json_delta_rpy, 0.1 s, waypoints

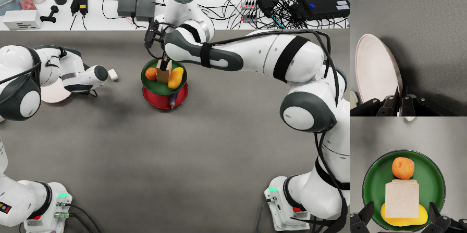R 552 10 259, 6 17 -98, 97 -26 1, 89. L 549 518 24, 18 67 -71, -19 -69 -70, 7. Camera -55 -1 1053, 39 -3 -92, -3 -100 2

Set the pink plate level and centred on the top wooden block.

{"right": {"position": {"x": 11.8, "y": -80.1, "z": 39.3}, "rotation": {"roll": -0.2, "pitch": 0.7, "yaw": 0.0}}, "left": {"position": {"x": -1.4, "y": -2.3, "z": 16.5}, "rotation": {"roll": -0.1, "pitch": 0.4, "yaw": 0.1}, "grip": 0.00}}
